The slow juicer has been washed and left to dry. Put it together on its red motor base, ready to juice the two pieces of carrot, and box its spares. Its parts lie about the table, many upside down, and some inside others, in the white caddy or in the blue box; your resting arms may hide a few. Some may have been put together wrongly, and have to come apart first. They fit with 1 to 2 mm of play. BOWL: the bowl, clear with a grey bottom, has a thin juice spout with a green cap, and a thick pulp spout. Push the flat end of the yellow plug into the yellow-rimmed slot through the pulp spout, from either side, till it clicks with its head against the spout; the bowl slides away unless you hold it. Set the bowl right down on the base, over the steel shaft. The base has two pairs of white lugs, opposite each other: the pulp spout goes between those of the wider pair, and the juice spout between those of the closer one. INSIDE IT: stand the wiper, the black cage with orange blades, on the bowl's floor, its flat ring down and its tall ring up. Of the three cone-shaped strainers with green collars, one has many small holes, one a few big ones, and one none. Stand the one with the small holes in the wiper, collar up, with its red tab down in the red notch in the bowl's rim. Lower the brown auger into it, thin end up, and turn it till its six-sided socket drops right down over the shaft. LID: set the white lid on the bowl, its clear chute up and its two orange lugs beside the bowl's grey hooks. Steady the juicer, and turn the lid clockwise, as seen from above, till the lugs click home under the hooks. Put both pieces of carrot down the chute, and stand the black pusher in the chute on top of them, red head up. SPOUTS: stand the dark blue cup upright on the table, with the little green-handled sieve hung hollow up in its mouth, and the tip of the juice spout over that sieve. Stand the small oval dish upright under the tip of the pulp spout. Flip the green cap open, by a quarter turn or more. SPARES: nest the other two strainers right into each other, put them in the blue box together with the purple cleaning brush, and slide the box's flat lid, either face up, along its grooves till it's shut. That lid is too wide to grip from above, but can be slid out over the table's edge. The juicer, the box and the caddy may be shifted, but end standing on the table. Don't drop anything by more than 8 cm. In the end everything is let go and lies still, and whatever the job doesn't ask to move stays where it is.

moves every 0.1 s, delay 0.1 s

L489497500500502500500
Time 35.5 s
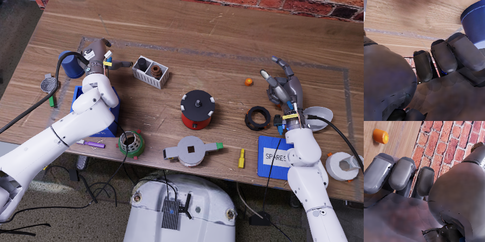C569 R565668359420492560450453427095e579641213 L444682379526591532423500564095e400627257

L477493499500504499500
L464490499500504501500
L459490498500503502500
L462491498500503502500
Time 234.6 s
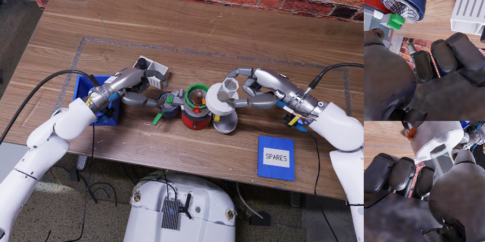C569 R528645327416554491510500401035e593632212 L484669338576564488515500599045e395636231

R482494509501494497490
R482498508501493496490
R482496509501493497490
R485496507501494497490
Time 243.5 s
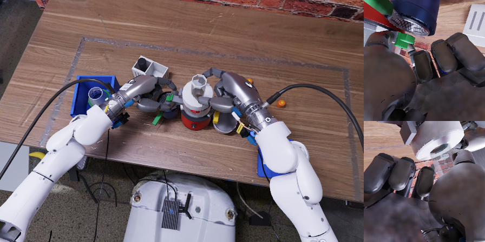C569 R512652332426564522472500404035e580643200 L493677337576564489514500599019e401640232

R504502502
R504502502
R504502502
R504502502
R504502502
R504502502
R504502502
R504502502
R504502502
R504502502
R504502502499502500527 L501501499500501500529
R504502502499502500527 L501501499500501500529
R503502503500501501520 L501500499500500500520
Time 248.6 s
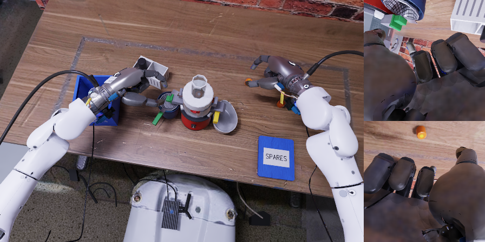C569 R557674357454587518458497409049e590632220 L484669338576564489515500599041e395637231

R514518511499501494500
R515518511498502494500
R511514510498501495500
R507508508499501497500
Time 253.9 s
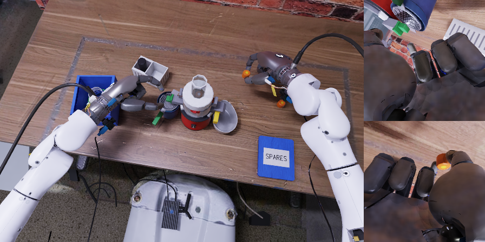C569 R552677360467594509471499404019e589629229 L482670335582556490496523597049e395638219

R488477494501495500490 L499501495495495497506
R483475489500494500490 L498501495493493497506
R480470488501493500490 L498502493491492497500
R486478492501495500490 L500500495494495498500
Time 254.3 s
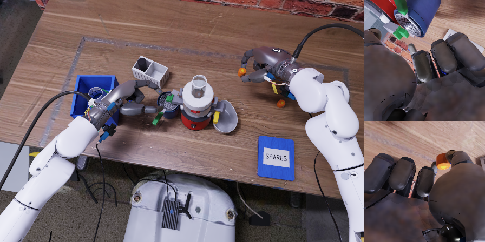C569 R546667356466594507479499402019e592627228 L481672332585552492489533594054e396639214

R487480491500495500490e507493501 L500501496494495498500
R483476488500494500490 L499501496492493497500
R479470488501492499490 L500501494491492496500
R484479492501495499490 L501500496495494497500
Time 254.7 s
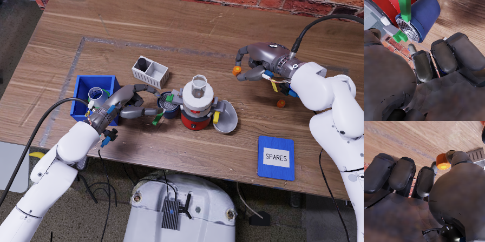C569 R540659351466594504487499401019e594625228 L481673330587549494483543589054e398640210

R485479493501495500490 L502500498496496498500
R482476488500493500490 L503502499495496498500
R479470487501492500490 L504501498495495498500
R486478492501495499490 L504500499497497499500
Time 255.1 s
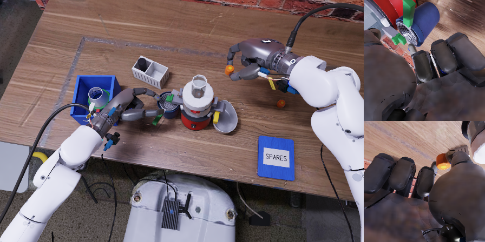C569 R533650347465594501496499400019e595624229 L481674330589546496478550584054e400641208

R485481491501494499490 L503499499
R480478488500493500490
R475474486500491500490 L501498501
R483481491501494500490
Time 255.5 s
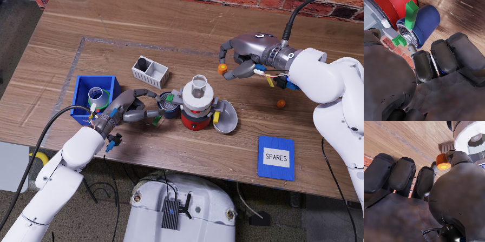C569 R526642342466594498505499400019e595622231 L482674329589545497477552582054e402642208

R484485491501494500490 L501498501
R482487488500493500490
R481485489500492500490
R484488491500493500490
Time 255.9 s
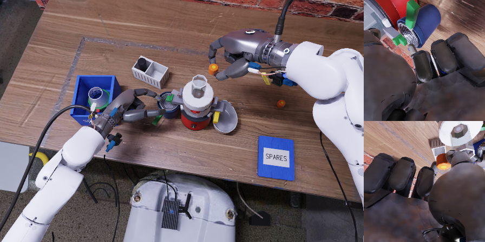C569 R519636338466594495514500401019e595621234 L482674329589545497477552582054e402642208

R488491494501495500490
R491493495500496500490
R494496496
R495499498500497500490
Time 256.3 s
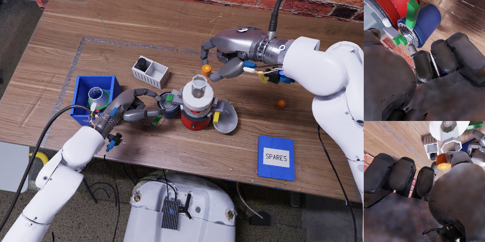C569 R515632335466594493521500402019e594620236 L482673329589545497477552582054e402642208

R494503497500496499490
R493504496500496499490
R493503496500495500490
R494503496500495500490
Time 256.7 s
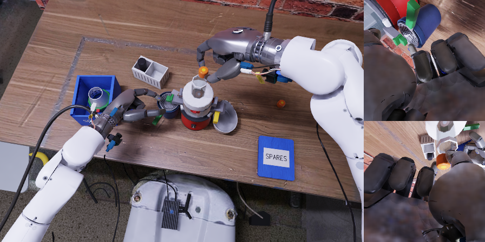C569 R513633334467594491526500403019e594619237 L482673329589545497477552582054e402642208

R496502498
R497501499
R498500500
hold
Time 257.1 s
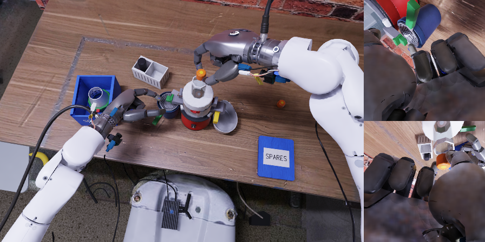C569 R512634333467594490529500404019e593619237 L482673329589545497477552582054e402642208

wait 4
R500504499
R500508499
R500510498
R501508498500500501490
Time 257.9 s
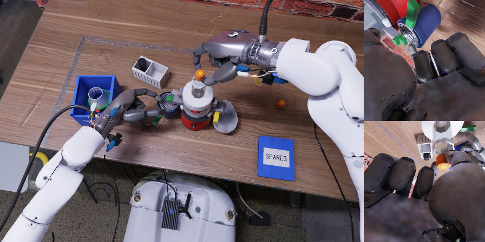C569 R511635333467594490529500404019e593620237 L482673329589545497477552582055e402642208

R501508499
R502509499
R502509499
R501506499
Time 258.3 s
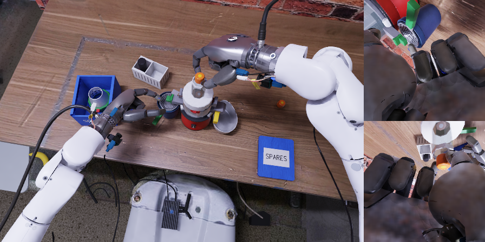C569 R511638333466594491529501404019e593621236 L482673329589545497477552582055e402642208

R501504499
hold
hold
hold
R501501500500500500530
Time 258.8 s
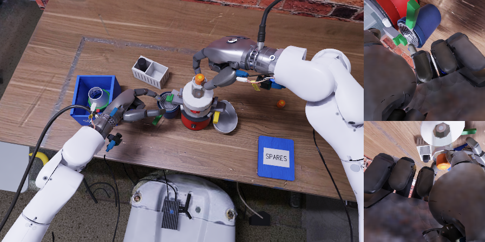C569 R511639333466594491529501404019e593621235 L482673329589545497477552582055e402642208

R500501500500500500530
R500501500500500500521
R500502499
R500502498
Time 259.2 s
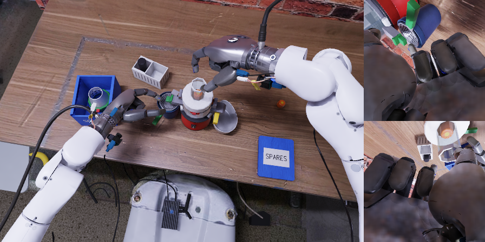C569 R512639333466594491529502404043e594621235 L482673329589545497477552582055e402642208

R500502498
R500502499
R504490500
R508479501
R511468506
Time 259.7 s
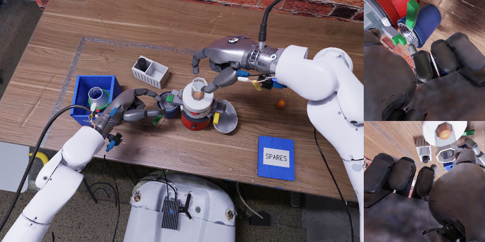C569 R512638332467594489530499405043e594620236 L482673329589545497477552582055e402642208

R511461509
R507473507
R503486505
R501493503
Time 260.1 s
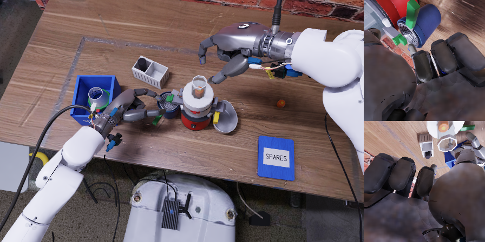C569 R516629333467594490530500404043e595617238 L482673329589545497477552582055e402642208

R500494502
R500494502
R500495502
R500496502
R500498501
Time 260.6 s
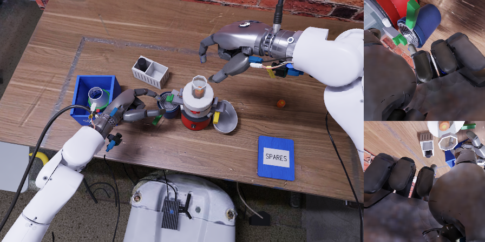C569 R516628334467594490529501404043e595617238 L482673329589545497477552582055e402642208

hold
hold
hold
L506503499
L513507499
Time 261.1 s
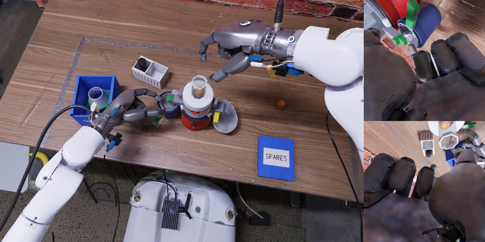C569 R516628334466594491529501404043e595617238 L483674329589545497477551583055e402642208

L516509499
L516508499
L509503500
L503499499
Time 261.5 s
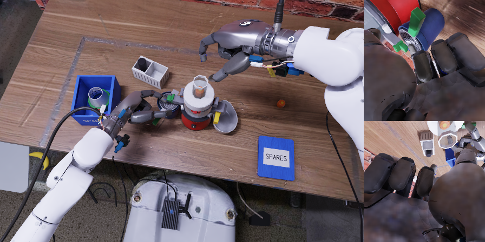C569 R516628334466594491529501404044e595617238 L487676329589546497476551582055e404643209

L496492501
L492488502
L493484502
L495484501
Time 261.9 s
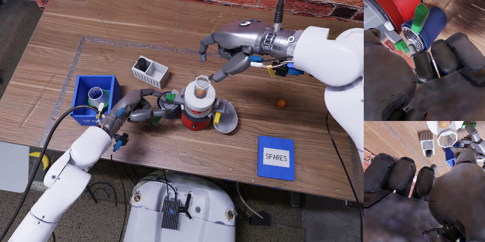C569 R516628334466594491529501404044e595617238 L486674330589545497477552582055e404643209

L500483500
L502484499
L506484499
L508485498
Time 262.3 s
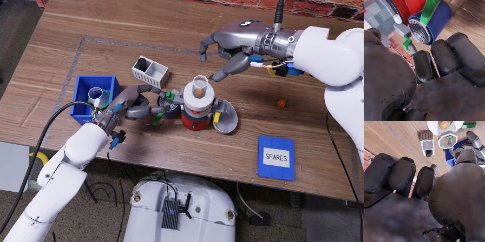C569 R516628334466594491529501404044e595617238 L486668330589545497477552582055e403643210

L507491499
L503497499
hold
hold
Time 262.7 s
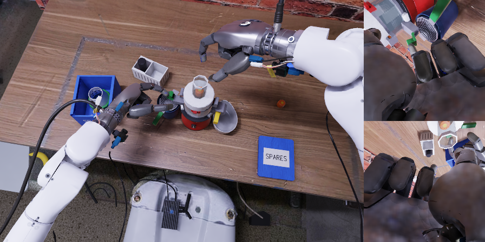C569 R516628334466594491529501404044e595617238 L488664329589545497477552583055e403643211

L492498501
L487495501
L484495502
L490497501
L492498500
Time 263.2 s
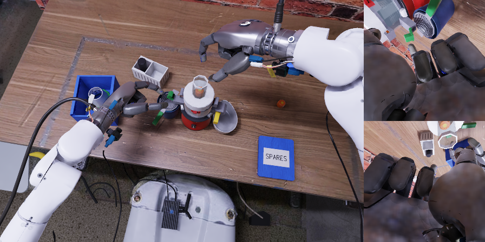C569 R516628334466594491529501404044e595617238 L484663330589545497477552582055e402642210

L493498500
L491498501
L492498501
L492498500
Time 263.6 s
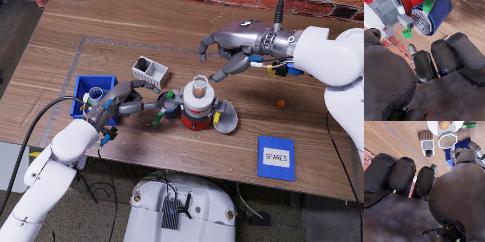C569 R516628334466594491529501404044e595617238 L481662330589545497477552582055e400642209

L492497500
L494498500
L497499500
hold
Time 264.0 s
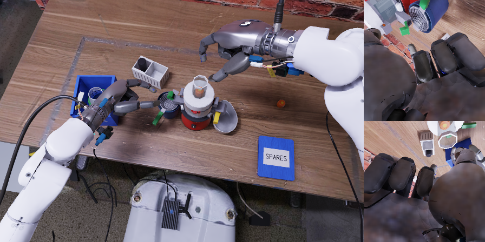C569 R516628334466594491529501404044e595617238 L479661330589545497477552582055e400641209

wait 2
R507505501500504499500
R515510501500509499500
R524517501499510500500
R528520501499509500500
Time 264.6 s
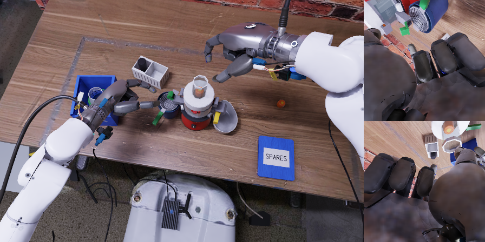C569 R520630335466594493522501402044e597618234 L479661330589545497477552582055e399641209

R530521502499509500500
R530521501500508500500
R531522501500507500500
R531523502499507499500
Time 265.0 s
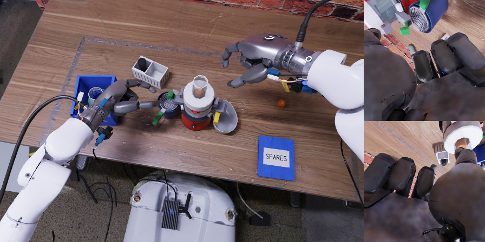C569 R531638336465594497510501401044e600620226 L479661330589545497477552582055e399641209

R532523502499508499500
R532522502500508500500
R532523502499507500500
R531524502499507499500
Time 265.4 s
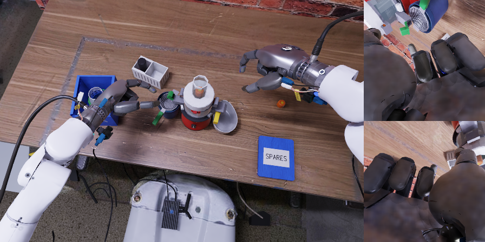C569 R543646337465594501500501400044e602620219 L479661330589545497477552582055e399641209

R532523502500507499500
R531523501499507500500
R532523501499507500500
R532523502500507500500
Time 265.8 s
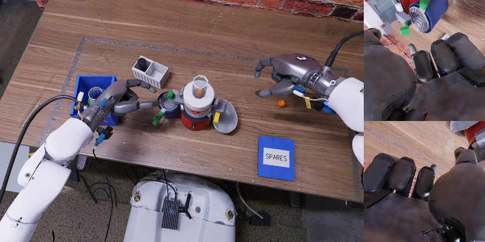C569 R555655338465594504491501400044e604621214 L479661330589545497477552582055e399641209

R531523502499507499500
R531524502499507499500
R531523502500507500500
R531524501499507500500
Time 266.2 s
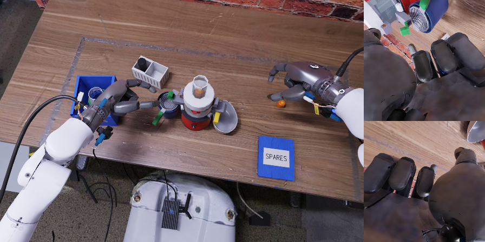C569 R567663339466594507481501402044e604621210 L479661330589545497477552582055e399641209

R531525501499507500500
R530524502499508500500
R529524502499508499500
R526524502500507499500e500500499
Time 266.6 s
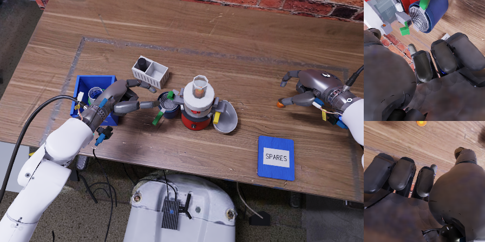C569 R579672340467594510471500404044e604622208 L479661330589545497477552582055e399641209

R523523502500507500500e500501500
R519522500498506500500
R514518500499505500500
R509511501500503500500
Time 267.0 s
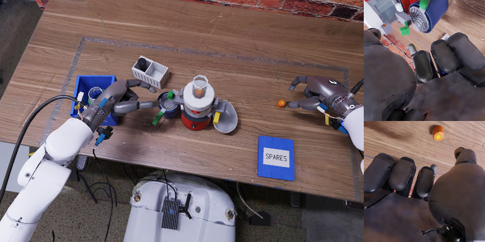C569 R588680341468594513463500407044e604622208 L479661330589545497477552582055e399641209

R506511501499503500500
R504511501499503500500
R502510502500503500500
R502508502
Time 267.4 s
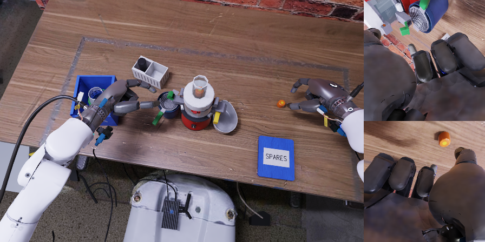C569 R591684342469594514459500409044e602624208 L479661330589545497477552582055e399641209

R502509500500502500500
R502509500500503500500
R502509500
R501506500
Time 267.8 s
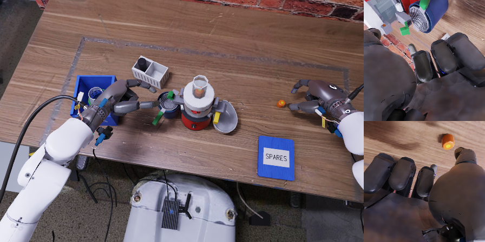C569 R592687342469594516456500410044e601625208 L479661330589545497477552582055e399641209

R500503500
hold
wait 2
R496510503
R494517504
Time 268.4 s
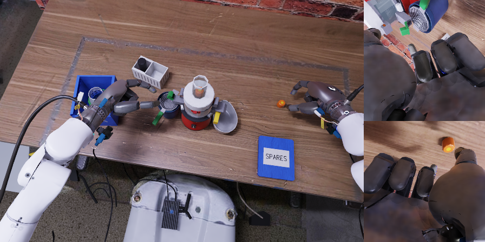C569 R592688342469594516455500411044e601626208 L479661330589545497477552582055e399641209

R494515501
R496512501
R497511502
R496512501
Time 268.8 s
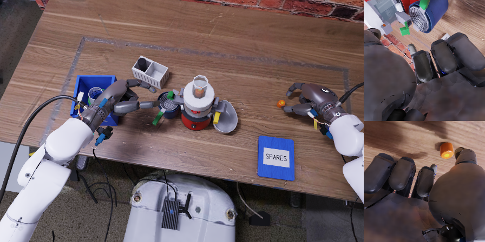C569 R590694343469594516455500411044e599627210 L479661330589545497477552582055e399641209

R497510501
R498508502
R498507502
R497507501
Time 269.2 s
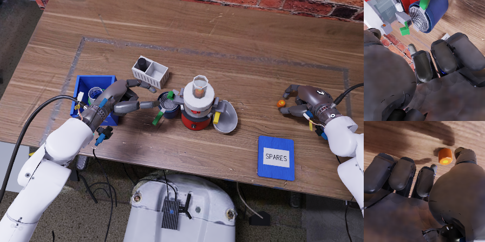C569 R589698344469594516455500411044e598628211 L479661330589545497477552582055e399641209

R497507501
R499505500
R500503500499501500460
R500501500500501500460
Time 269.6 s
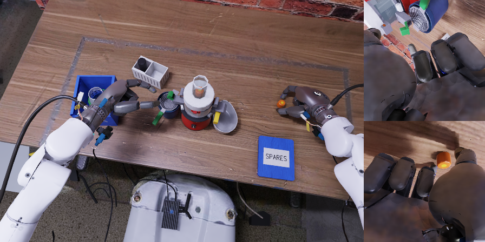C569 R588700344469594515455500411032e597629212 L479661330589545497477552582055e399641209

R499500500500500500483
R499501500500500500484
R500501500500500500484
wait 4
R499486499500498500490 L495502508503501503500
R497472499500496500490 L491503515506501507500
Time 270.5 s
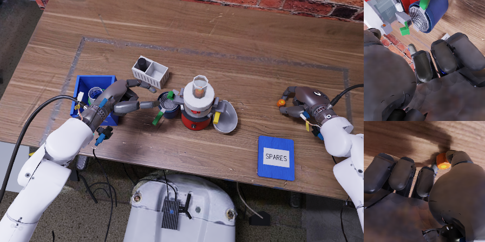C569 R588699344469594515455500411019e597629212 L479661330589546497477551583055e399641210

R490464500501494500490 L485505525507502510500
R483465499501493500490 L484504530508503510500
R478468498500493500490 L481504535508502510500
R486478499500495500490 L488503523505501506500
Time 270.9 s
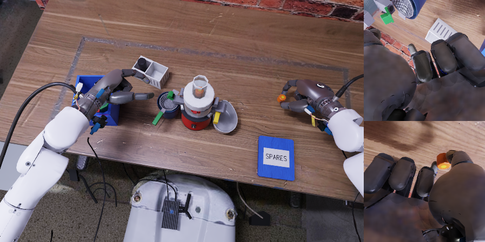C569 R583687343468594512462499407019e600626211 L473663340582557499474539588055e396639216

R485479499501495500490 L489503523505502506500
R481475498500495500490 L486505528506503508500
R475470498501494500490 L481505534506502510500
R483478499501495500490 L487502524504501507500
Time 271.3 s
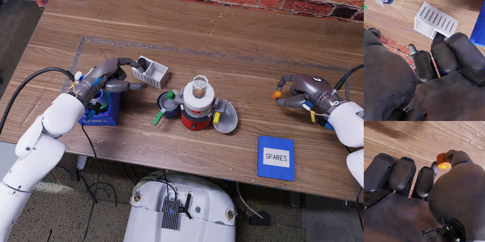C569 R576679342467594510469499405019e602624210 L467665350576565502473529592055e394637224

R482478498501495500490 L488503524505502507500
R478476497500495500490 L486506528506503509500
R473470498501494500490 L482506534507502511500
R483479499501495500490 L489502524505501507500
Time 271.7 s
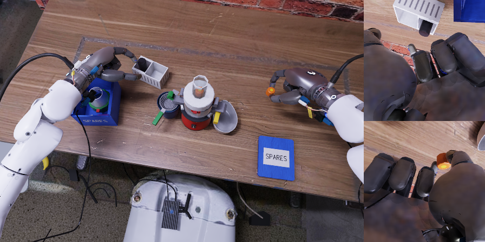C569 R567670341467594507476499403019e603623211 L462668360568573505473519594055e392634232

R482479499501495500490 L492504522504502507495
R477477497500495500490 L491508524505503510495
R471472497501494501490 L488508529506502511500
R480481498501495501490 L492504520504501507500
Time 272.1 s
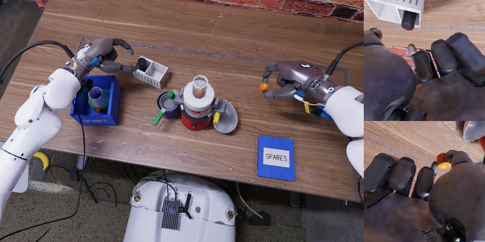C569 R558660339466594505484500401019e603622213 L457671370556582509474507596052e393632240

R479482498500495500490 L498506513503501505500
R474479497500494500490 L502509510503502506500
R468473497501493500490 L503512510503502506500
R479481498500496500490 L503507508502501504500
